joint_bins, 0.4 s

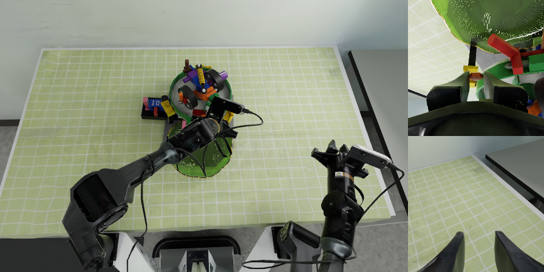R joints -31 42 -24 21 12 -21, 238 -415 230, 81 -40 -43, -45 -89 -2, 26. L joints -51 112 -94 17 43 -36, 350 -83 166, 50 -30 -82, 44 89 -5, 18. Camera -3 1 868, 41 -4 -91, -4 -100 3

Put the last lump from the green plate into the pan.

128 128 128 128 128 128 67 130 132 120 168 141 85 0
